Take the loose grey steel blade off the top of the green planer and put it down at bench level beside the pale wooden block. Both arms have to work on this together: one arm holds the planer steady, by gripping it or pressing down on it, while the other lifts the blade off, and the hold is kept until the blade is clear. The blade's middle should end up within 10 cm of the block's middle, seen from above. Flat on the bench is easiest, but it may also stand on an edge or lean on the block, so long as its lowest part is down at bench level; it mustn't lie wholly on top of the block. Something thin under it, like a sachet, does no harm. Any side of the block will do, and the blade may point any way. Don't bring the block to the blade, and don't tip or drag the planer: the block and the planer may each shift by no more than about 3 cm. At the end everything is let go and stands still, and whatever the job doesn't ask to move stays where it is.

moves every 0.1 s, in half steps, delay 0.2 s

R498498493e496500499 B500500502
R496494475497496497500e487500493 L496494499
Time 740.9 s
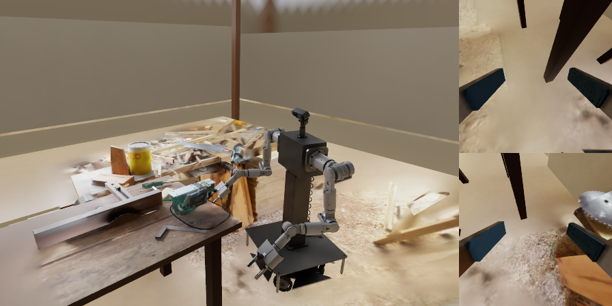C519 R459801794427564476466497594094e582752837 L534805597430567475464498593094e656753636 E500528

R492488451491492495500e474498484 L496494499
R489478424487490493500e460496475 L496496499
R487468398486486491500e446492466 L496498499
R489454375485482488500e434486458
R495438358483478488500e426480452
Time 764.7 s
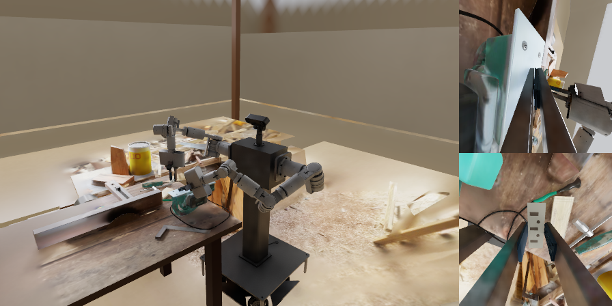C519 R412698679499600500405499533024e401641740 L432688627425551543456414525000e550681580 E500528

hold
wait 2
R497536497e494518500
R494614497e481558509
R501668504e475584518
R510636510e482568516
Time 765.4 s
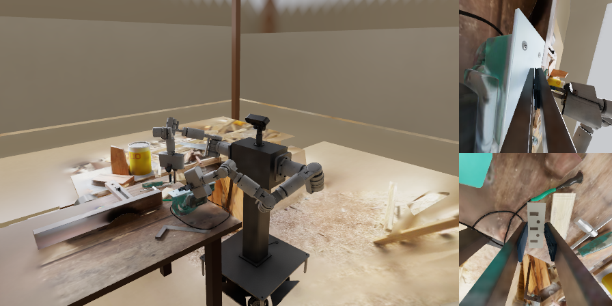C519 R412710679499600499406500533024e399645742 L432688627425551543456414525000e550681580 E500528

R507558507e494528505
R501510501
hold
hold
hold
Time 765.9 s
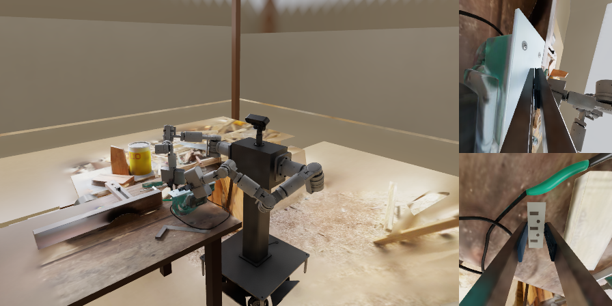C519 R413727680500600500406500533024e396656744 L432688627425551543456414525000e550681580 E500528

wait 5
R501500501500500500514
R500500500500500500513
R500500500500500500505
hold
hold
hold
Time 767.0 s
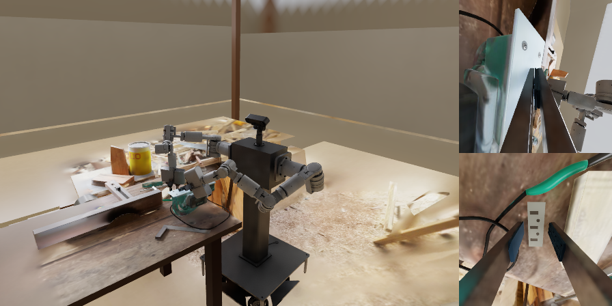C519 R413727680500600500406500533037e396655745 L432688627425551543456414525000e550680580 E500528

R500490500 L501492499
R500476500 L500478500
R500484500 L500486500
R500484500 L503484497500500500530
R500476500 L507478496500500500530
R500472500 L507474496500498500522
R500472500 L507474496500500500508
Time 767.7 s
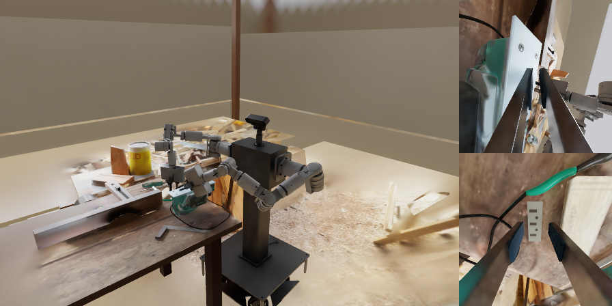C519 R413722680499600500406499533037e396653744 L432684626426552543455414526022e549677579 E500528

R500472500 L507474493
R500472500 L507474496
R500482500 L506484497
R500496500 L501494499
hold
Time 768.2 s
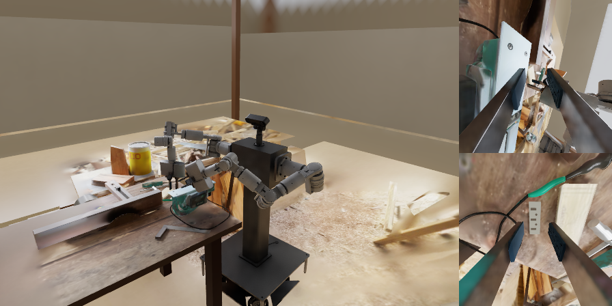C519 R413715680499600500406499533037e397650744 L434678625426552543455414526030e550674578 E500528

hold
hold
hold
hold
hold
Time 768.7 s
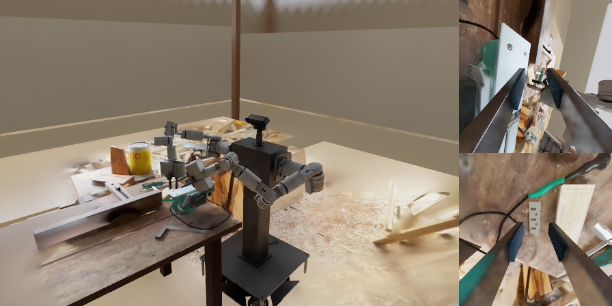C519 R413715680499600500406499533037e397650744 L434677625426552543455414526030e550673578 E500528

hold
hold
hold
hold
hold
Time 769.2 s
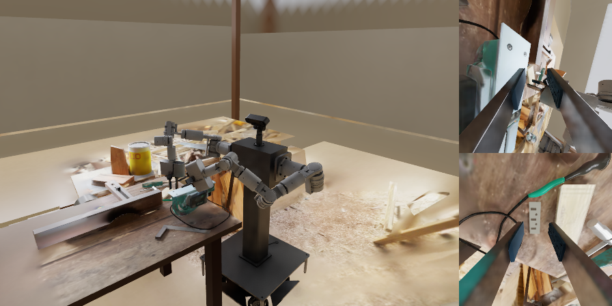C519 R413715680499600500406499533037e397650744 L434677625426552543455414526030e550673578 E500528

hold
hold
hold
hold
hold
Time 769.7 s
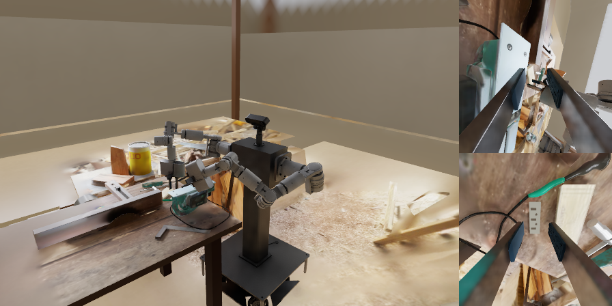C519 R413715680499600500406499533037e397650744 L434677625426551543455414526030e550673578 E500528

done
